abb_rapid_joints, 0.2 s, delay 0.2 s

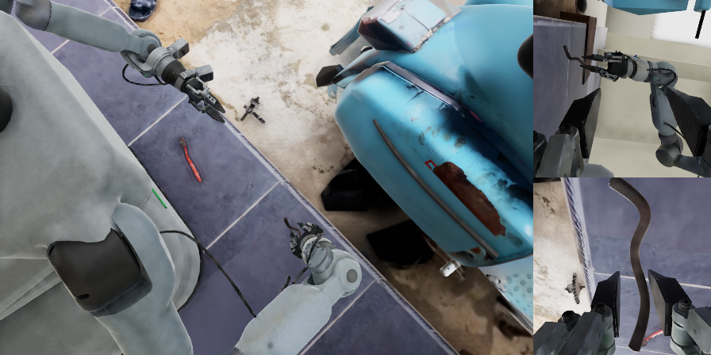R joints -84 44 32 94 155 -18 67, 268 -321 278, 7 44 -90, -97 -16 -15, 25. L joints 55 -46 28 -71 -100 40 54, 295 24 376, 15 -99 1, 17 4 98, 54. Camera 149 -343 1415, 13 16 -98, 78 -63 0
T_ROB_R: MoveAbsJ [-84.0,44.1,31.6,94.4,155.3,-17.7,67.3], vmax, fine, tool0;
T_ROB_R: g_MoveTo 24.6;
T_ROB_L: MoveAbsJ [54.5,-46.2,28.5,-71.5,-100.1,39.6,54.0], vmax, fine, tool0;
T_ROB_L: g_MoveTo 53.9;

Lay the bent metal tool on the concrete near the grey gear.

T_ROB_R: MoveAbsJ [-84.8,47.8,33.8,96.0,155.7,-25.9,66.3], vmax, fine, tool0;
T_ROB_R: g_MoveTo 0.0;
T_ROB_L: MoveAbsJ [52.8,-47.4,32.5,-70.8,-107.2,40.2,52.0], vmax, fine, tool0;
T_ROB_L: g_MoveTo 54.0;
